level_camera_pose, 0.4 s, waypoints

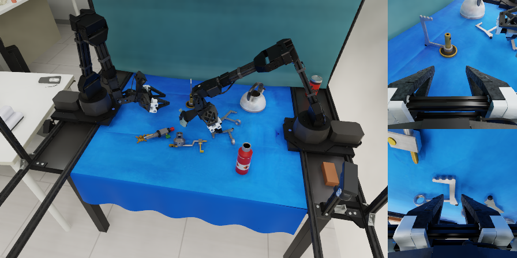R 101 766 782, 45 89 -4, -15 12 98, 32. L -135 708 917, 88 30 36, 38 0 -92, 55. Camera 792, -1 70 71, 100 1 0
R525692445545589496485512598032 L466677479588530536538500408055

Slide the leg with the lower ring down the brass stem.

R527694445547588496485512598032
